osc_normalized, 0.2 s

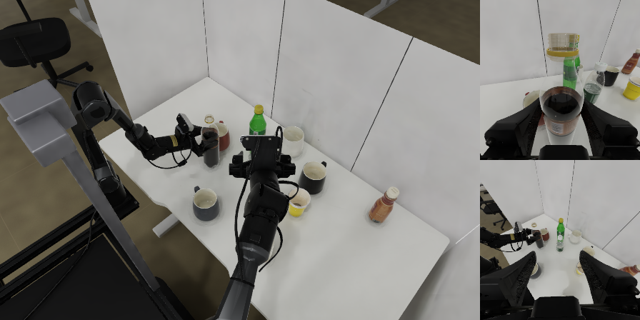R 284 -76 397, 57 66 -48, 76 -66 0, 79. L 355 235 155, 94 -19 -30, -19 -98 0, 62. Camera -75 -410 1010, 41 46 -79, 75 -66 0

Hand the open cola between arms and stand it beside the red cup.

[0.000, 0.000, 0.000, 0.000, 0.000, 0.000, -0.60, 0.001, 0.002, -0.037, 0.000, 0.000, 0.000, -0.17]
